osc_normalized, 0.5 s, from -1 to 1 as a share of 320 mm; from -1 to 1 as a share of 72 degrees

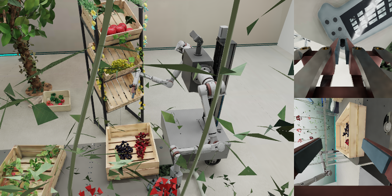R 540 -85 279, 25 91 -33, 0 -34 -94, 77. L 304 752 60, 0 -1 -100, 40 -92 0, 10. Camera 582 1624 1419, -8 -82 -56, -99 10 0

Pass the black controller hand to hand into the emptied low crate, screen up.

[0.000, 0.000, 0.000, 0.000, 0.000, 0.000, -0.99, -0.087, -0.031, 0.001, -0.003, 0.002, 0.079, 1.00]
